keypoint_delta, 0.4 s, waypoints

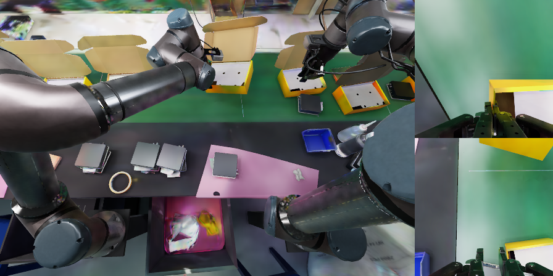R 398 541 497, -7 100 0, -2 0 100, 22. L 18 633 525, 34 94 -5, 29 -5 95, 3. Camera 750, 1 92 38, 100 -1 0

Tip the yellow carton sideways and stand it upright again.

R500500500500499500500499500 L448432477608412519623411526
